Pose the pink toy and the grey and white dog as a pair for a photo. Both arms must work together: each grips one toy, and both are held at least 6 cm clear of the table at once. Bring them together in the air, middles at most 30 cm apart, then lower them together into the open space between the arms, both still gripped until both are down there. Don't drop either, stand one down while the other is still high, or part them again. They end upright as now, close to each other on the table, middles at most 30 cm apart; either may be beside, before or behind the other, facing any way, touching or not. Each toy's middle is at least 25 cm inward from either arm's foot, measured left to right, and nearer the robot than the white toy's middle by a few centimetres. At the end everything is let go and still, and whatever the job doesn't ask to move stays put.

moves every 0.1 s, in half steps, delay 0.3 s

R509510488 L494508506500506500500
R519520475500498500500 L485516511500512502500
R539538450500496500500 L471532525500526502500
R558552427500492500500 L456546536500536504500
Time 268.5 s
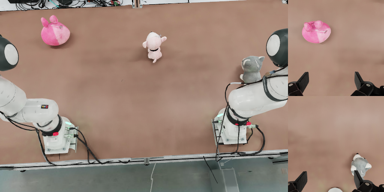C568 R631684459499600493600501506090e634636348 L367685462508599507598491515089e368638340

R577566400502490500500 L440562547500548504500
R590576378502488500500 L429570554500554504500
R595584367504488500500 L425574560500558506500
R593588361504486500500 L427570564502560506500
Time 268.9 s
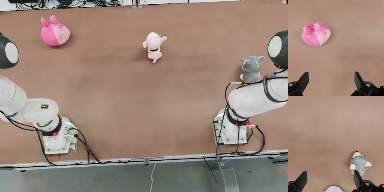C568 R637692453499599489600502508090e635636342 L363690465508600505600492500089e367639344

R591590361506486500500 L428568566502562506500
R587590362506486498500 L428566566502562506500
R587590366506486498500 L429566564502562506500
R585590368504486498500 L427568564502562506500
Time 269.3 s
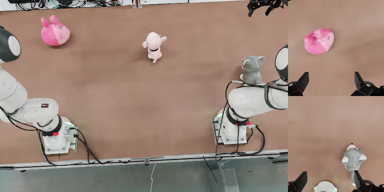C568 R651704436498599488599503513090e636635327 L353703472507600503595494470089e365642352

R585592372504486500500 L429572562502562508500
R584594376506486500500 L431574561500562508500
R582598380506486500500 L435578559500562508500
R578602382506486498500 L439582557502562508500
